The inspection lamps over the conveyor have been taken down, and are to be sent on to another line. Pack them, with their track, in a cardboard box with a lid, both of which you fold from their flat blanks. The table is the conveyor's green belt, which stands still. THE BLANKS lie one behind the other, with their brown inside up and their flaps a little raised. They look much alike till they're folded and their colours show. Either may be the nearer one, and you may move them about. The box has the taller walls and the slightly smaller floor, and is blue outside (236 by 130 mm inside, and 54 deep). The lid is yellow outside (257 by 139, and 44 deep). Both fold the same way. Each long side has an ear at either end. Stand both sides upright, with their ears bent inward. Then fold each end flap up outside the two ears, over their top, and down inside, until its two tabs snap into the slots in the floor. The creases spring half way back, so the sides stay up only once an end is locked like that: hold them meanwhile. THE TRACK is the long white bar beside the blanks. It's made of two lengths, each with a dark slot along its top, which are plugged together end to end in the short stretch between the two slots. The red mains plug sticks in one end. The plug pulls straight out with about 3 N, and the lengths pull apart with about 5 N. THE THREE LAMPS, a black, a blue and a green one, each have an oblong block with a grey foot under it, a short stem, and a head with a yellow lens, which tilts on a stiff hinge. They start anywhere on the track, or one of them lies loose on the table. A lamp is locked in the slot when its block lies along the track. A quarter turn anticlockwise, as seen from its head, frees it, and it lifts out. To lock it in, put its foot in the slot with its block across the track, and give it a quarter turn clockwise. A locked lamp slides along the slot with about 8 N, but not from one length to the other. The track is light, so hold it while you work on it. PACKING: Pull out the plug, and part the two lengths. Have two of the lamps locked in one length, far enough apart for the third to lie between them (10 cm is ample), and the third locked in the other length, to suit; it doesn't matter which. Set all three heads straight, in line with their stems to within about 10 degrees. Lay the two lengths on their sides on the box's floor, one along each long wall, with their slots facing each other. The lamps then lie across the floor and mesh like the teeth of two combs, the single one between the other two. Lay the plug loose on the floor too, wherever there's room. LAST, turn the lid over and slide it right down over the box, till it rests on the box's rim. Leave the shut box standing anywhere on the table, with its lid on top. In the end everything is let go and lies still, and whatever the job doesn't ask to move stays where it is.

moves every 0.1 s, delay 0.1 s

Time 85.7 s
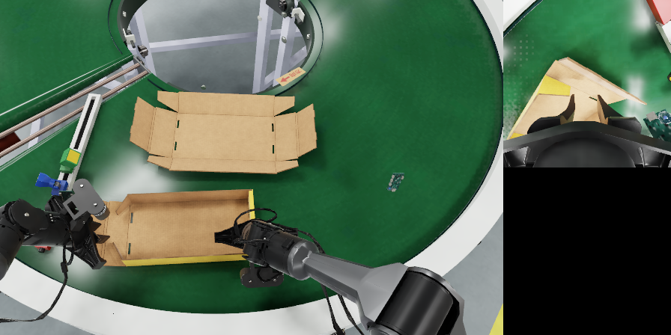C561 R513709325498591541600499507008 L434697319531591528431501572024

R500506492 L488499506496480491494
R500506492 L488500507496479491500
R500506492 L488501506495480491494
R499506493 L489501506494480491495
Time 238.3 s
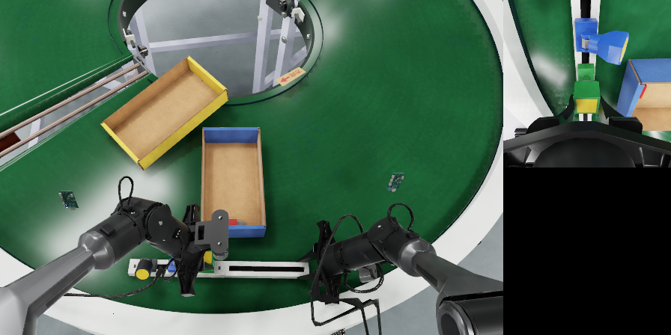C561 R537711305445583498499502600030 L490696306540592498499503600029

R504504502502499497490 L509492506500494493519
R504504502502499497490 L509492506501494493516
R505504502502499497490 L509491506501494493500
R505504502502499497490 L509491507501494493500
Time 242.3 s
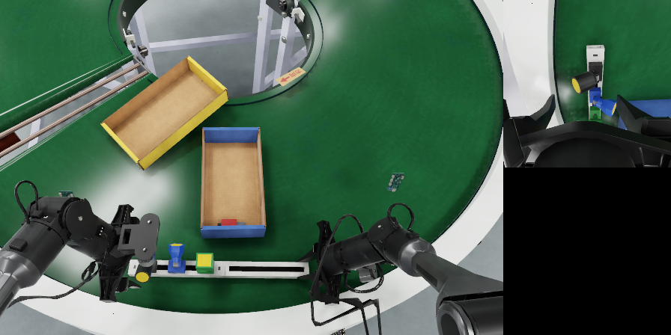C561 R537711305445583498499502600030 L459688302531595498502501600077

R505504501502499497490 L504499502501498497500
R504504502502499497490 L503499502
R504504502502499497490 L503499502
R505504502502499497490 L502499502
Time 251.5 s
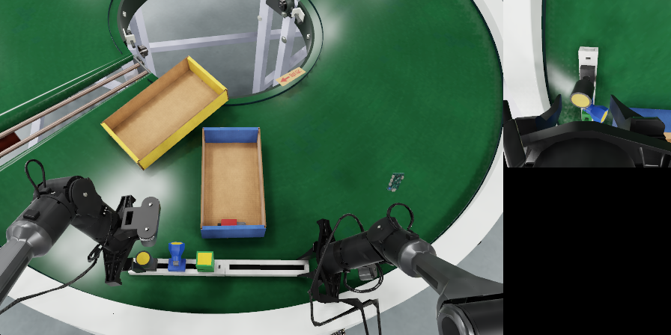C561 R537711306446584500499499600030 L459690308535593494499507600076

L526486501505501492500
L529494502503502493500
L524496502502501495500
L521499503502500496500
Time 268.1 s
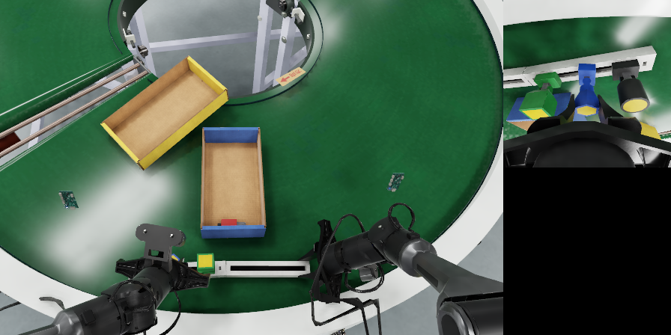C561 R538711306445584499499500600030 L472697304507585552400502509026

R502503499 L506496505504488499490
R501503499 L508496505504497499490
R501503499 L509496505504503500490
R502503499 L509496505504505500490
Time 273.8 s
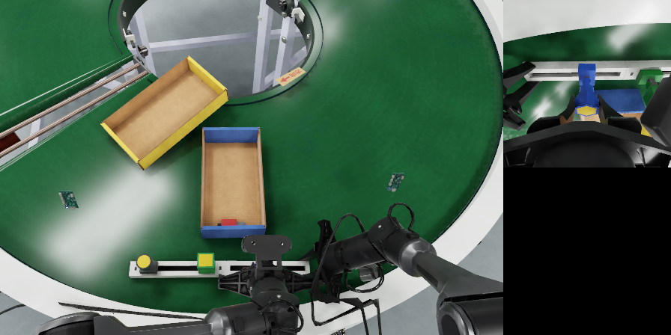C561 R538711306445584499499500600030 L515694302498585553400498499026

L503488512502501496490
L503488511502501496490
L503487510502500496490
L502487508502500496490
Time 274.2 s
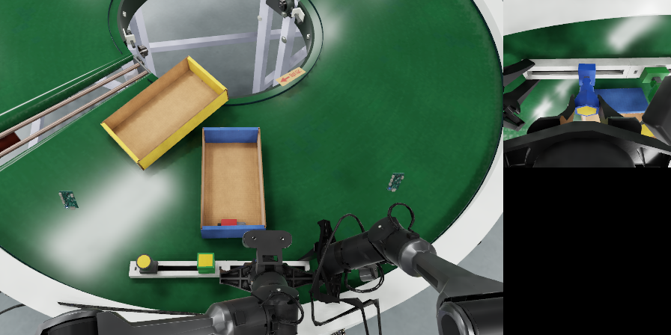C561 R538711306445584499499500600030 L515695304498585553400499499026

L501487507502501497490
L501487506502501497490
L501487506502501497490
L501487505502500497490
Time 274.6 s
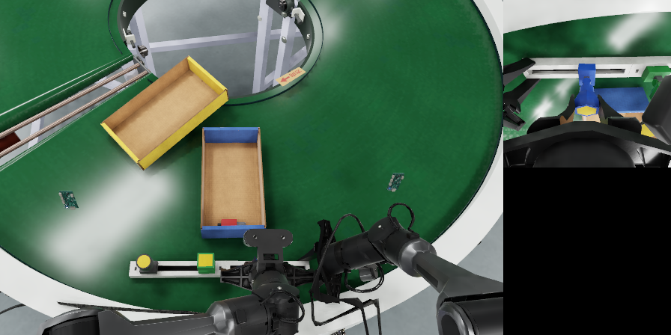C561 R538711306445584499499500600030 L515695304498585553400499499026

L500487505502500496490
L500487505502500496490
L500487505502500497490
L500487505502500497490
L500487505502500497490
L500487505502500497490
L500487505502500497490
L500487505502500497490
L500487505502500497490
L499487505502500497490
L499488505502500497490
L500489504502500497490
L500489503502501497490
L501489502501501497490
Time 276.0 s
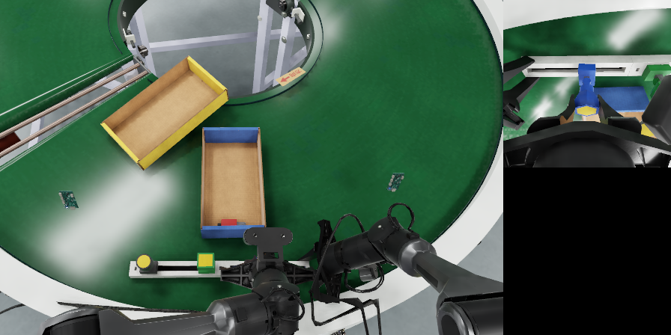C561 R538711306446584499499500600030 L515695305498584554400499499026

L500489502501501497490
L500489502501500497490
L500489502501500497490
L500489502501500497490
L500489501501500497490
R497498502500501501490 L499489502502500497490
R496496503501501502490 L499489502502500496490
R496496503 L499489503502501496490
R496496502 L498489503502501495490
R496496502 L498493503502500496490
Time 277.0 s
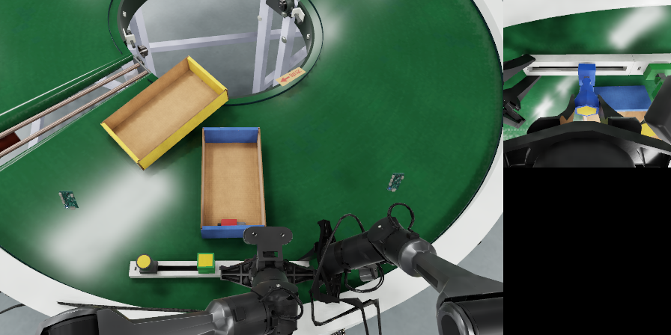C561 R538711306446584499499500600030 L515694305500584554400501500026

R497496502 L498496502502500497490
R496496502 L498495502502500497490
R496496502 L498497501
R496496502 L498499500500500498490
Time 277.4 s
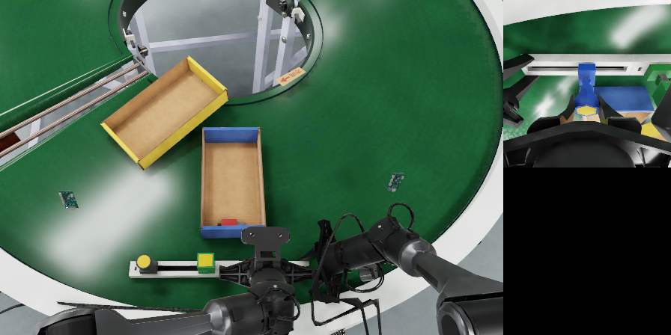C561 R538711306446584499499500600030 L515695306501584555400501499026

R496496502 L498500499
R497496502 L497502498499499499490
R496496502 L497501498
R496496502 L498499498
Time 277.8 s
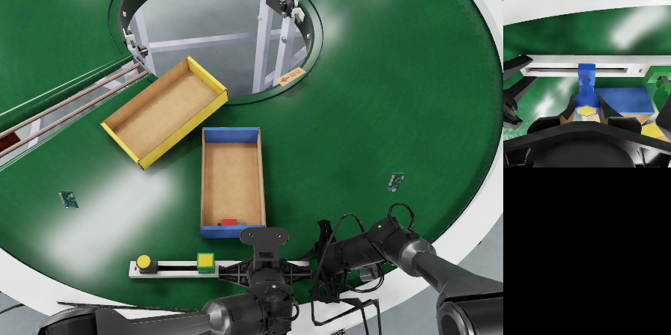C561 R538711306446584499499500600030 L515696306501584555400502499026

R496496502 L498499498
R497496502 L498498498
R496496502 L498498498
R497497502 L498498498
R497497502 L498498498
R497496502 L498498498
R497496502 L498498498
R497497502 L498498498
R497497502 L499497499
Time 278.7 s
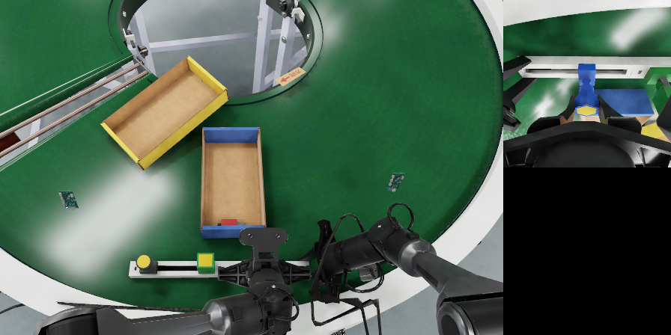C561 R538711306446584499499500600030 L514697306501584555400502499026

R497496502 L499497499
R497496503 L500498499
R497497503 L500498499
R497497502 L500497500
R497497502 L500497500
R497496502 L500497500
R497497502 L500497499
R497497502 L500497499
R497496503 L500498499
R497496503 L500498500
R497497502 L500498500
R497497502 L500498500
R497497503 L500498500
R497496503 L500498500
R497496502 L500498500
R497497502
R497497503
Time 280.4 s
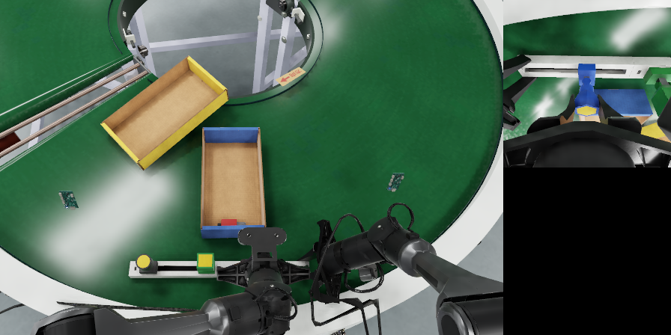C561 R538711306446584499499500600030 L514696306501584554400502498026

R497496503
R497496502
R498497503 L498505499499500501490
R498498503 L497509498498499502490
R498498503 L497509498
R498497503 L498508498499508501490
R498497503 L500508498499516502490
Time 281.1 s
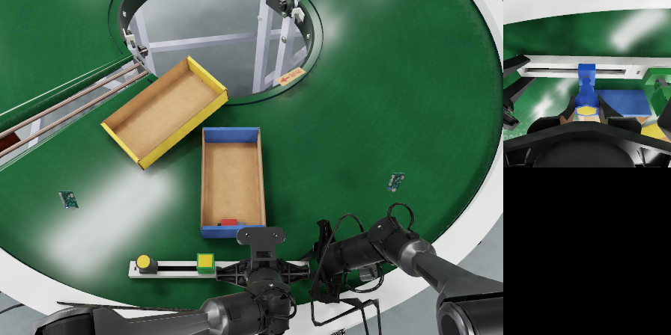C561 R537711306446584499498500600030 L514697305501584554400503498026

R498498503 L501508498499522502490
R498498503 L502508498500524502490
R498497503 L502509497500525502490
R498497503 L502509497500525502490
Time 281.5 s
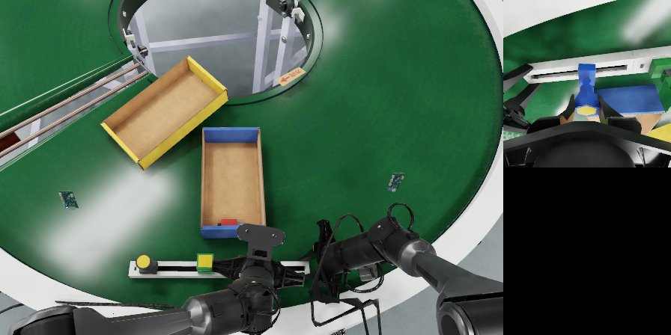C561 R537711306446584499498500600030 L514697306515584552403504523026

R498497503 L503509497500526501490
R498498503 L502509497499526502490
R498498503 L503509497500527502490
R498497503 L503509497500527502490
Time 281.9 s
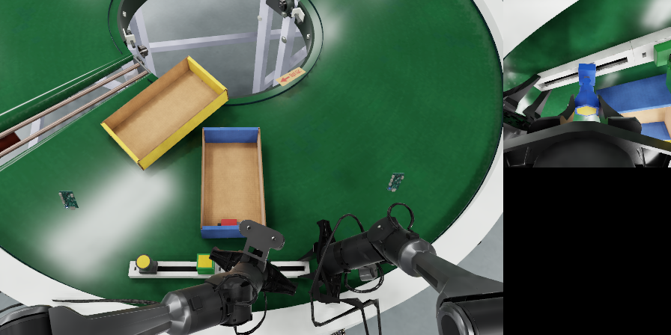C561 R537711306446584499498500600030 L515697306529584546412504548026

R498497503 L504508497500526501490
R498498503 L505508498500525500490
R498498503 L505507498500524499490
R498497503 L505506499500524498490
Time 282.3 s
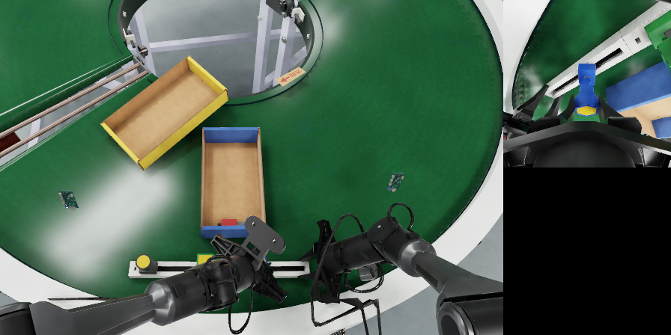C561 R537711306446584499498500600030 L515697306539584537429502571026

R498497503 L505506500500523498490
R498498503 L505506500500522498490
R498498503 L505507500500522498490
R498497503 L505507500499521498490
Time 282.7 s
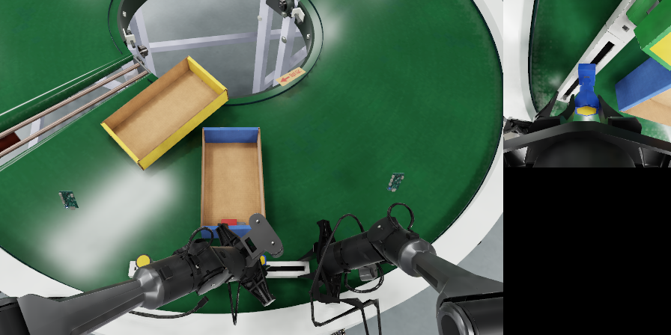C561 R537711306446584499498500600030 L515697306548584524452502588026

R498497503 L505506499499521499490
R498498503 L505506499499522499490
R498498503 L506506498499524500490
R498497503 L506506497498524499490
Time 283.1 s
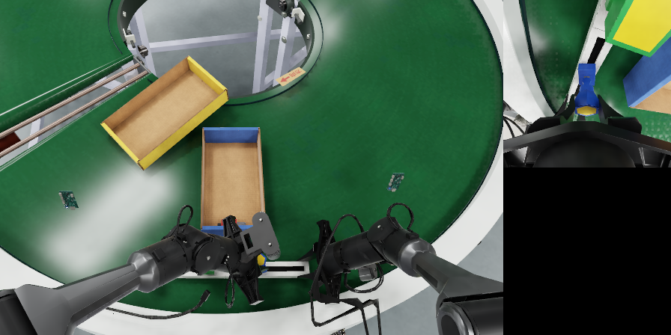C561 R537711306445584499498500600030 L515697306553584511475503597026

R498497503 L506505497498524499490
R498498503 L507504496497523498490
R498498503 L507504497496514498490
R498498503 L507504498496506498490
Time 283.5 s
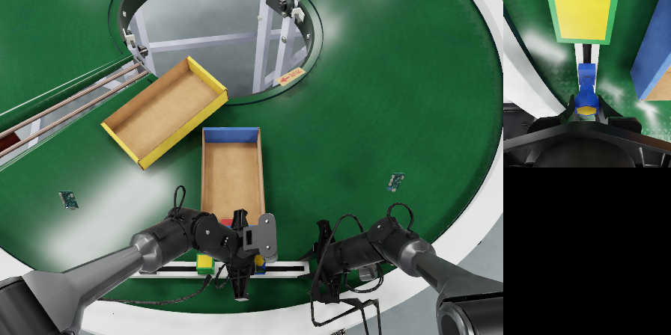C561 R537711306445584499498500600030 L515697305553584497503501600026

R498497503 L507504498495500498490
R498498503 L507504498495498497490
R498498503 L508503499495498497490
R498497503 L508503500495497497490
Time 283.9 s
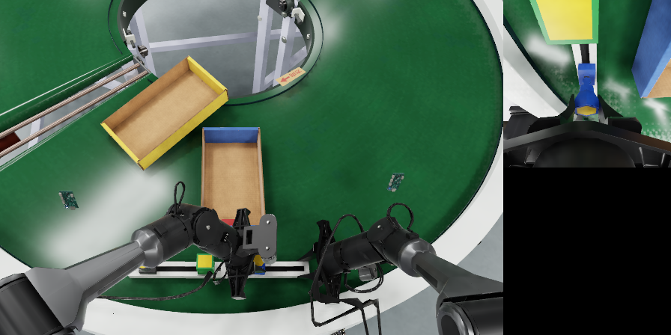C561 R537711306445584499498500600030 L515697305553584497505501600026

R498497503 L508503499495497497490
R498498503 L508503499495497497490
R498498503 L508504499495497497490
R498498503 L508504499495497497490
R498498503 L508503499495497497490
R498497503 L508504499495497498490
R499498503 L508504499495497498490
R499498503 L508503499495497497490
R499498502 L508503499495497497490
R499498502 L508503499495497497490
R499498503 L508504499495497497490
R499498503 L508503499495497497490
R499498502 L508503499495497497490
R499498502 L508504499495497498490
R499498503 L508504499495497498490
R499498503 L508503499495497497490
R499498502 L508503499495497497490
R499498502 L508504499495497497490
R499498502 L508504499495497497490
R499498502 L508504499495497498490
R499498502 L508504499495497498490
R500498502 L511498502496491496490
R501499502500500500490 L514494505497486494490
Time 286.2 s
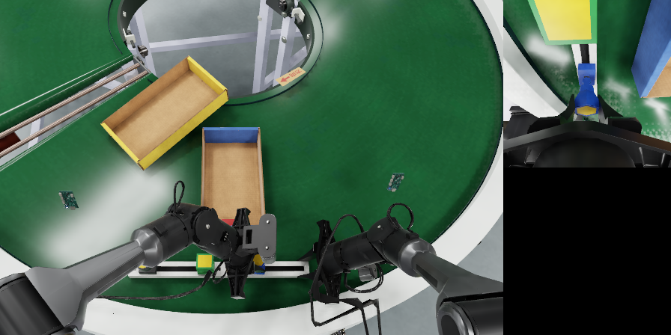C561 R537711306445584499498500600030 L515697305554584496505501600026

L512495504497487494490
L512495503497490494490
L513494503498493494521
L513493504498494494521
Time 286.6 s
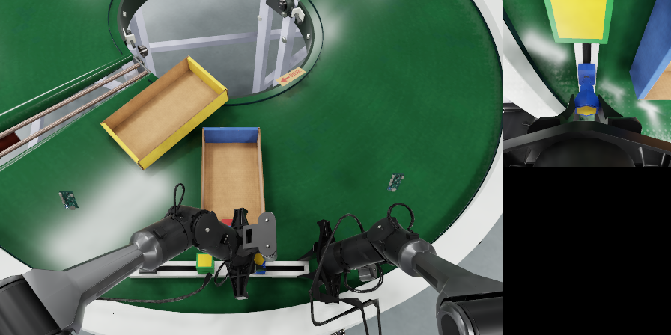C561 R537711306445584499499500600030 L515697306554584499499502600029

L508484504498494494517
L502476504498495494500
L503467503498495493500
L506461502498496493500
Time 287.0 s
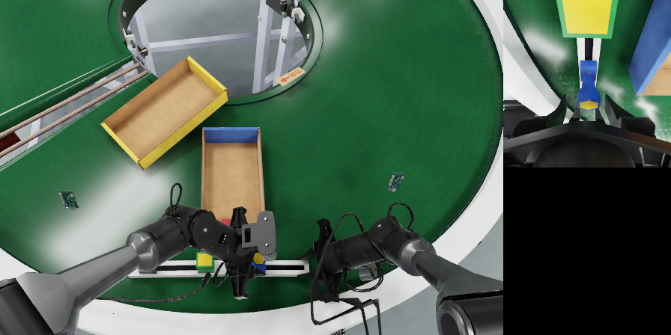C561 R537711306445584500499500600030 L514693305555584500498501600046

L502469499501499496500
L495479496504503499500
L493489495508507503500
L495495494511510505500
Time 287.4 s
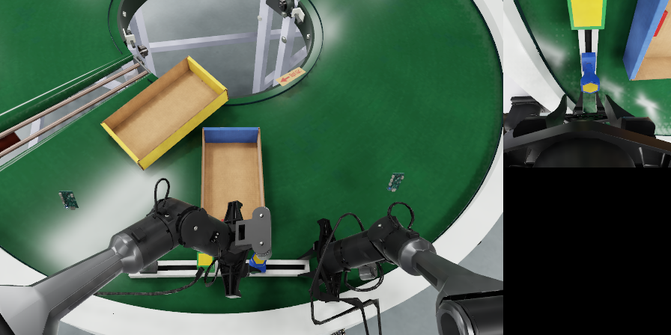C561 R538711307445584500499500600030 L510685305552585503503495600046

L496499493512513507500
L498500491513514507500
L498501491513515508500
L498501491513515508500
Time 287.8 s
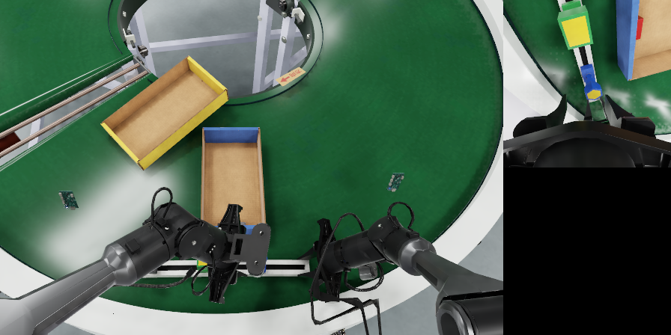C561 R538711307445584500499500600030 L506685303541591509522480595046

L497502492513515508500
L497503492513515508500
L497503492513515509500
L497504491512516509500
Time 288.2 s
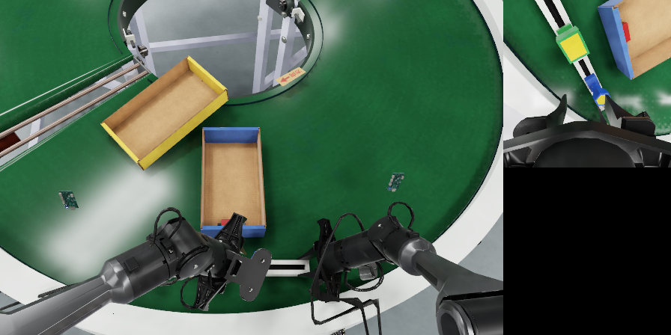C561 R538711306445584500499500600030 L502685300530594517543470585046

L496504492512516510500
L496505492512516510500
L495505492513516510500
L495506492513517511500
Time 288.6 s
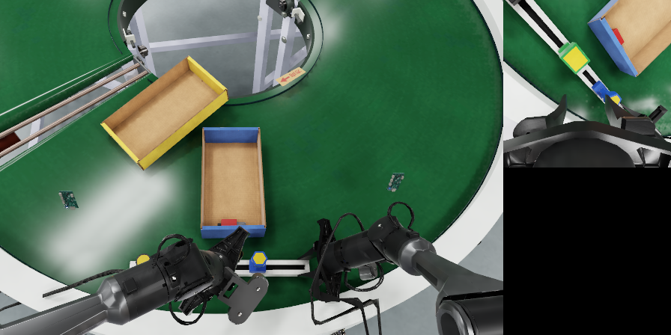C561 R538711306445584499499500600030 L498685298521594526563466570046

L495506493513517512500
L494507493512517512500
L493509493512517513500
L493510494512517513500
